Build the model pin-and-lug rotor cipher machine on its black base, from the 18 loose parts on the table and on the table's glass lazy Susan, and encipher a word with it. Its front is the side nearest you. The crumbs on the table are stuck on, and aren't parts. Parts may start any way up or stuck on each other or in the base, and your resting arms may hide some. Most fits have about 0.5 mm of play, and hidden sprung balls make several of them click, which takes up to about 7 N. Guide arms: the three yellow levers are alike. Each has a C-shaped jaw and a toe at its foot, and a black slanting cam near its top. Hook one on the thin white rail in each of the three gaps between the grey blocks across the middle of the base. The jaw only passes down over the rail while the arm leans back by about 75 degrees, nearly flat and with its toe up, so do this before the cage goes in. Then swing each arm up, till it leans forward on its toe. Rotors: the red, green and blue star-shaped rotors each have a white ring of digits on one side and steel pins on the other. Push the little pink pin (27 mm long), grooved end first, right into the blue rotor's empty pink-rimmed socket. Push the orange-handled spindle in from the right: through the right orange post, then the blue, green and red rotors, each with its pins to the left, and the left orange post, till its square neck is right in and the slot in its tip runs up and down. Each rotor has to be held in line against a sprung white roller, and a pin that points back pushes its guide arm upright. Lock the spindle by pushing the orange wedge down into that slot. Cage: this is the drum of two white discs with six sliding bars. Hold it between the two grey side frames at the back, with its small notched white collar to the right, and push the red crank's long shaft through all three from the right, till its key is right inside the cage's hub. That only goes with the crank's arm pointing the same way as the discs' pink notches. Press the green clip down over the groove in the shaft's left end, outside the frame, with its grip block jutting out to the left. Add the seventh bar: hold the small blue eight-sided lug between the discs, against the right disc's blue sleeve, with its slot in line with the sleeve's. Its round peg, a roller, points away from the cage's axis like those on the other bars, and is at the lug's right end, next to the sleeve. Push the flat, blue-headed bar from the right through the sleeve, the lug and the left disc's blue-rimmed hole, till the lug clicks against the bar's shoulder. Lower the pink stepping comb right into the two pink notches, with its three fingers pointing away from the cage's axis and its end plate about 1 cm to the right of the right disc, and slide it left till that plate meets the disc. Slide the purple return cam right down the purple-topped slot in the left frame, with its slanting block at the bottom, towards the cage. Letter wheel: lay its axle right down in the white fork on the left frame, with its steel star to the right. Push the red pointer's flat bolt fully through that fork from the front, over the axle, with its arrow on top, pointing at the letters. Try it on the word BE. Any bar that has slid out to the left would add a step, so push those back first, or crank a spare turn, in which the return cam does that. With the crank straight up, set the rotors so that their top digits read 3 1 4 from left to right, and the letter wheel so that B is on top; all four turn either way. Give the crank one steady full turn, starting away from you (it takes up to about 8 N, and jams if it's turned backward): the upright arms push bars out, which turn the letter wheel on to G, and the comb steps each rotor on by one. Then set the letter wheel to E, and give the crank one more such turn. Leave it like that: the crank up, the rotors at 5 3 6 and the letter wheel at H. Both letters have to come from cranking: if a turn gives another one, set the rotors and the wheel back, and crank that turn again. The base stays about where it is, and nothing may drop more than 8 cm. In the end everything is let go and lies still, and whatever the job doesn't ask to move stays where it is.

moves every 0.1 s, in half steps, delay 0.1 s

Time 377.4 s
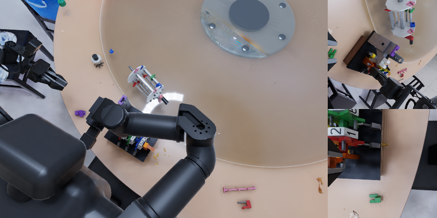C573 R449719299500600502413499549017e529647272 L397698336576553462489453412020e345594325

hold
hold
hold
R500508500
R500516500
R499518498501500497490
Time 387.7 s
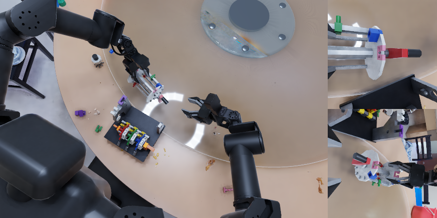C573 R527708321425550543550499587049e555653217 L477723358530590469428500431039e405616344

L511538487500500500487
L510528493
L511522494
L509518495e498522501
L508514494e495522503
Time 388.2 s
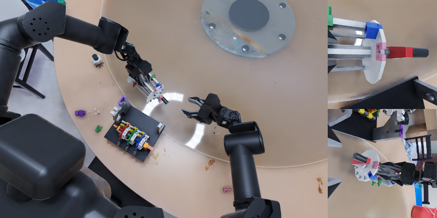C573 R527708321425550543550499587049e555653217 L479730355529590469427500431027e408621344

L507510496
L505508497
L504510500
L507512496
L507510496
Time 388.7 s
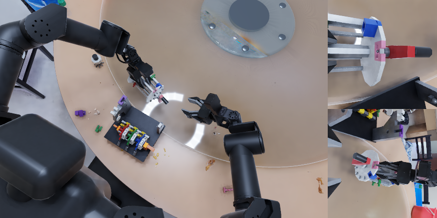C573 R527708321425550543550499587049e555653217 L480733354530590469428500431027e407624344

L504504500499500498474
L504500503500500500474
L501500502500500500481
L503500501500500500481
L503500501500500500481
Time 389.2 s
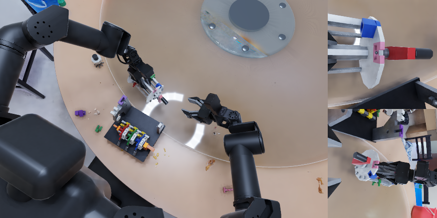C573 R527708321425550543550499587049e555653217 L481733354530590468428500431020e408625344

hold
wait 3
L500492500
L500484500
L507468492499494498490
L518452486500490496490
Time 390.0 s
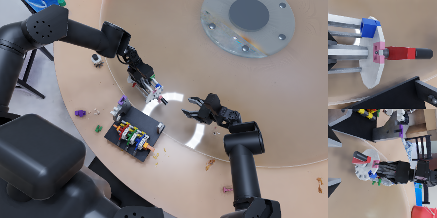C573 R527708321425550543550499587049e555653217 L480732353530590469429499430020e408623344

L530450475499486494490
L536454470497482495490
L534464469495484496490e488484502
L529472474497488495490e488494502
L525480478497490495490
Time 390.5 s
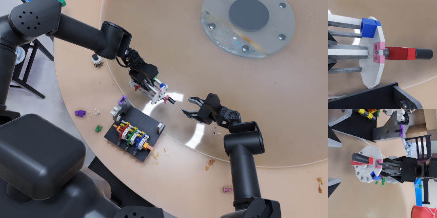C573 R527708321425550543550499587049e555653217 L487724347536589472440500420020e406617344

L519484481498492496490
L519484488500492496490
L517482489500494496490
L513484491498494496490
L514486493498492496490
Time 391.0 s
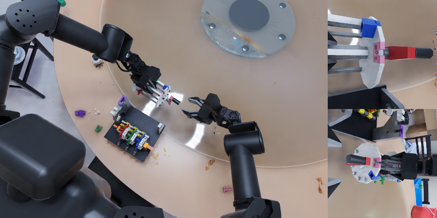C573 R527708321425550543550499587049e555653217 L489723343540588473445499416020e405616344

L514486493498492496490
L513484491498492496490
L512486496
L508488498
L507490501
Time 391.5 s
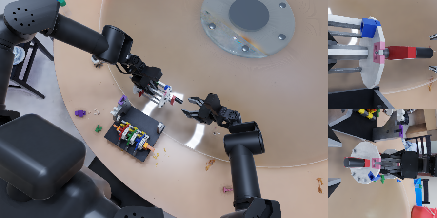C573 R527708321425550543550499587049e555653217 L491722341542587474450499414020e405616344

L507490501
L505490502
L505490502
L505494502
L504496500
hold
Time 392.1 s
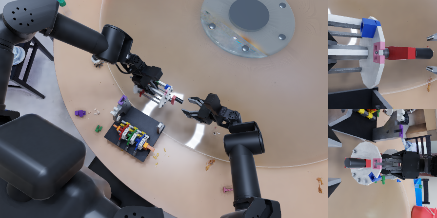C573 R527708321425550543550499587049e554654218 L491721342543587475450499413020e405616344

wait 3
R480516513498500501493
R464530521498500501493
R465526516499500503494
R475520513
R476518515
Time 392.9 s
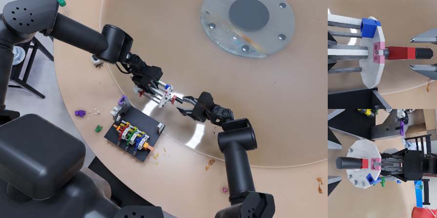C573 R521713325425550544550500586043e553656220 L491720342543587475450499413020e405616344

R473518514
R486512507
R489510506
R488510506
R486510507
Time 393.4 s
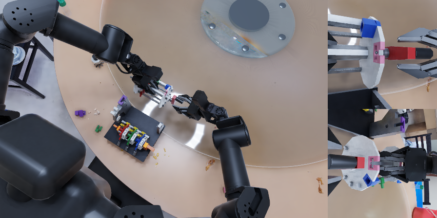C573 R516716327425549544550500587042e552658223 L491720341543587475450499414020e405616344

R489508506
R493506504
R493508504
R493508504
R493508504
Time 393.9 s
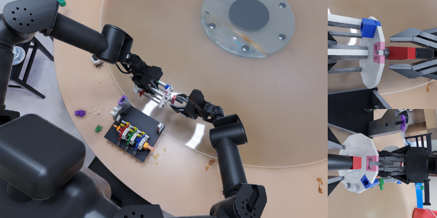C573 R514718329425549544550500587042e551659224 L491720342543587475450499413020e405616344

R496504502
R498502501499500498460
R500502500499500498460
R500500500500500500469
R500498500500500500476
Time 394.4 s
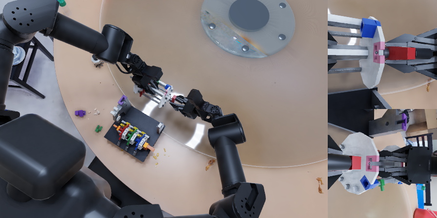C573 R513718329425550543550500587024e551659225 L491720341543587474450499414020e405616344

R500498500500500500476
R500500500500500500476
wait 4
R504500498 L498502501
R505500497 L496502502
R508502498 L496502505
R510502497 L496504505
R509502495 L495504503
R509502495 L495504503
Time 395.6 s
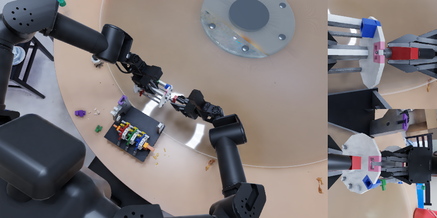C573 R515718328425550544550500587024e551659225 L491720342543587475450500414020e405616344

R509502495 L496502502
R510500493
R506500495
R504500498
R500500500
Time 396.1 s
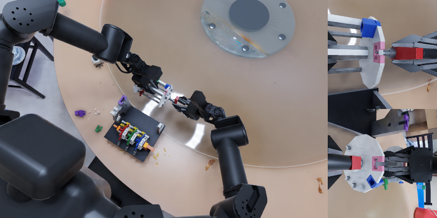C573 R516718328425550544550500587024e551659224 L491721342543587475450499414020e404616344

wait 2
R510500493 L501500497
R518498486 L503500494
R525498483 L503500494
R526498484 L503498496
R531498482
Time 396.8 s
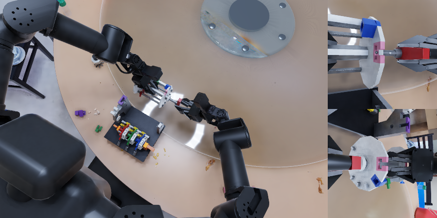C573 R520718325425550543550500587024e552658222 L491721342542587474450499414020e405616344

R536498479
R549498472
R558500468
R565500464
R565500464
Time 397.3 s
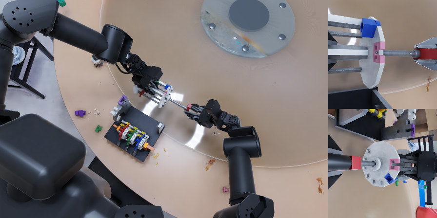C573 R532718317425550543550500587024e553657219 L491721341542587474450499413020e405616344

R544498477
R544498477
R554498470e495510491
R543500475e496510493
R543500478
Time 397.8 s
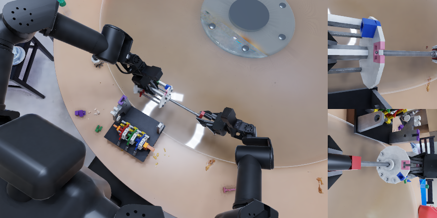C573 R545718310425550543550500587024e553658217 L491720341543587475450499413020e405616344

R552500471
R541500479
R532500483 Le493508504
R536498479 Le493508504
R531498482
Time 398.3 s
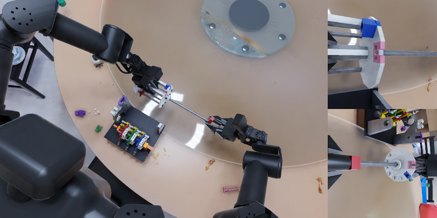C573 R555718304425550543550500587024e552659218 L491720341543587475450499414020e404616345

R526500489
R526498489
R529498487
R517498493
R512496498
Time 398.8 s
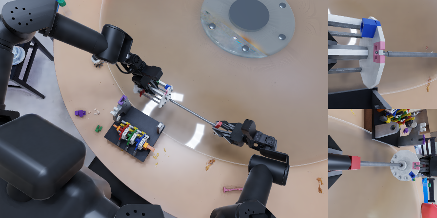C573 R561719301425550543550501587024e551660220 L491720342543587475450499413020e404616345

R512494496
R514494497
R512494498
R511496499
R511496499
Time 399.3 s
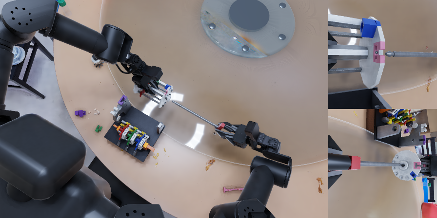C573 R563719299425550543550500587024e551660222 L491720342543587475450499413020e404617345

R511496499
R509494500
R505494502
R502494504
R502496504
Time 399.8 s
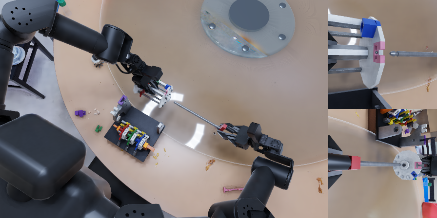C573 R565719298425550543550500587024e551660223 L491720341543587475450499413020e404617345

R502496504
R501496502
hold
hold
hold
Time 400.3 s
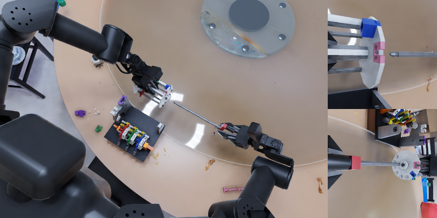C573 R565718298425550543550500587024e551660221 L491720341543587475450499413020e404616345

hold
R500504470 L505476506
R501508441 L513452511
R502514420 L521434518
R498510452 L514458513
R486510455 L504462495
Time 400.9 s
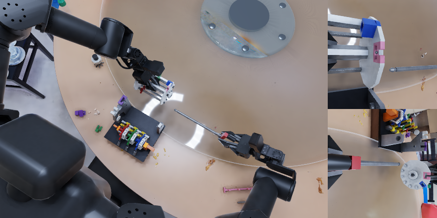C573 R566720287425550544550500586024e552658212 L494711344543587474450499414020e403611344

R472508447 L496456475
R470514425 L498442470
R478512448 L501460484
R466512457 L493474474
R451510458 L484480456
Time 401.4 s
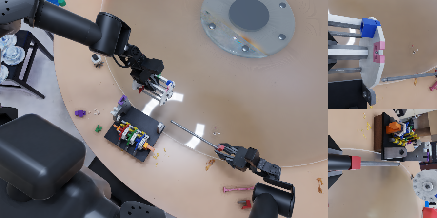C573 R560721276426550545551499586024e553654201 L492703338542587475450499413020e400605343

R443514442 L479474443e472482499
R462512461 L490482467e479492499
R482508482 L487494462
R494502497 L480502452
R496502497 L474504441
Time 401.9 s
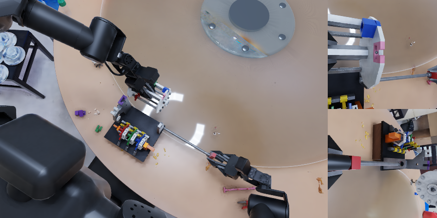C573 R553723269425550544550500586024e553650194 L487700325542587474450499413020e396602343

R496502497 L486500469
R496502497 L490504476
L489510479
L487512475
L490512480
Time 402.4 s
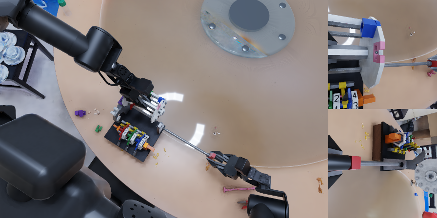C573 R553723269425550543550500587024e553650194 L484702318543587474450499414020e394602343

L492510484
L493508486
L493506490
L494506492
L494506492
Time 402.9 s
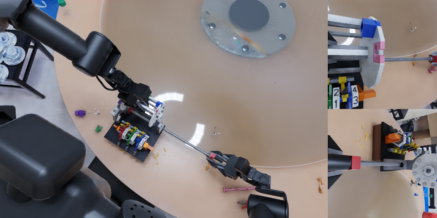C573 R553723269425550543550500587024e553650194 L482703315543587475450499414020e394603343

L495506491
L496506493
L497504495
L499502498
hold
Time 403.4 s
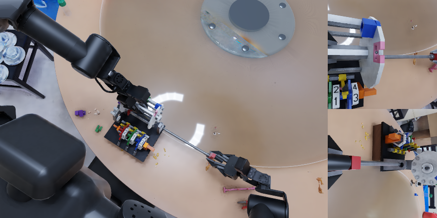C573 R553723269425550543550500587024e553650194 L482704313542587474450499414020e394604343

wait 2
L497514499
L495528496
L492534493
L495528494500502500490
L495520496
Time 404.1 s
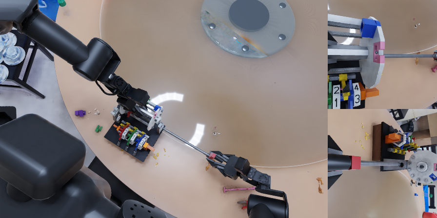C573 R553723269425550543550500587024e553650194 L481710312543587474449499414020e395607344

L496516497
L497516499
L499514498
L499514498
L499512498
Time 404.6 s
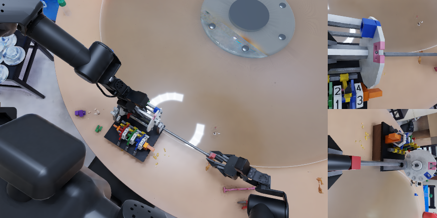C573 R553723269425550543550500587024e553650194 L480713312543587474449499414020e395609345

L498514501
L498510501
L498504501
hold
hold
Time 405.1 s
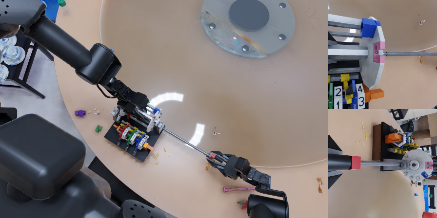C573 R553723269425550543550500587024e553650194 L480715312542587474449499414020e396610345

hold
L497504499
L496510500501498497490
L496508497
L496510497
L497512499
L500508500
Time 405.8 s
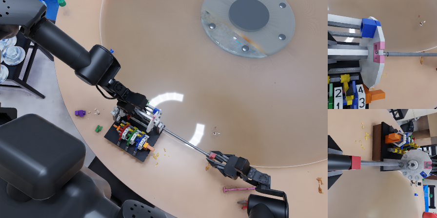C573 R553723269425550543550500587024e553650194 L480717312544586475450500413020e395611345

L500504500
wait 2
L497504499
L498506501
L500508500
L500510500
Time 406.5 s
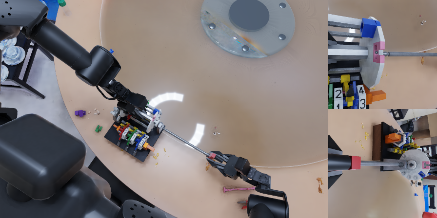C573 R553723269425550543550500587024e553650194 L480718312544586475450500413020e396612345

L499510498
L500510500
L500510500
L500510500
L500506500
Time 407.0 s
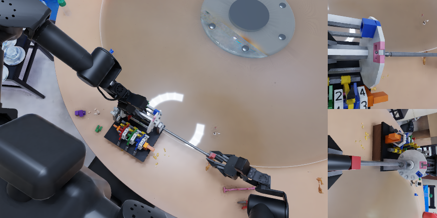C573 R553723269425550543550500587024e553650194 L480720312544586475450500413020e396614346

hold
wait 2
L500506500
L500512500
L499514498
L499514498
